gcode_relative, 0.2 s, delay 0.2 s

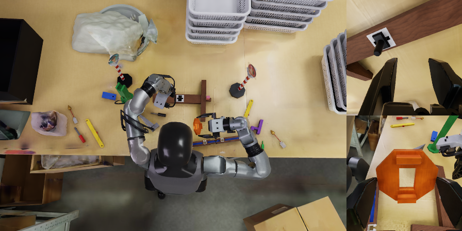R 162 -83 221, -8 89 -45, 97 17 17, 70. L 339 67 97, 17 -11 -98, 35 93 -4, 37. Camera -48 9 1340, 21 2 -98, 10 -100 0

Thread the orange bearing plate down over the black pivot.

T1 G91 G1 X0.5 Y-0.2 Z-0.2 A-0.2 B-0.1 C-0.1 S29.0
T2 G91 G1 X0.0 Y0.0 Z0.0 A0.0 B0.0 C0.0 S37.2
